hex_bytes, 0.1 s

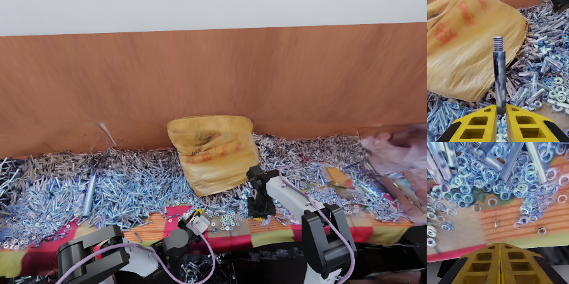R 185 812 352, -1 100 -8, 99 0 -10, 0. L -39 766 345, 47 19 86, 77 38 -51, 7. Camera 1189, 1 73 69, 100 -1 0

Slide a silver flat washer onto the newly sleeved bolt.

805801820800800800FFF800800800800800800FFF
